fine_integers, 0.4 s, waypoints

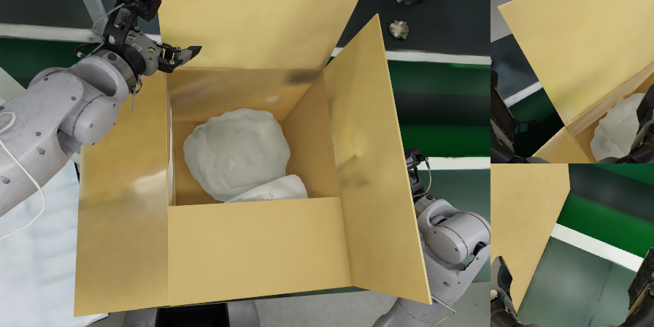R 453 -442 313, 73 32 -61, 39 -92 -1, 121. L 684 53 499, 79 -52 -32, -55 -84 0, 120. Camera 301 18 1033, 22 -17 -96, -5 -98 17
45334,-44167,31323,-26079,-5252,-12878,12060,68420,5302,49861,22197,-6624,15903,11981

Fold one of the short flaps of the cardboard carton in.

45334,-44167,31323,-26079,-5252,-12878,12060,71845,1801,49165,22345,-6994,15603,12046
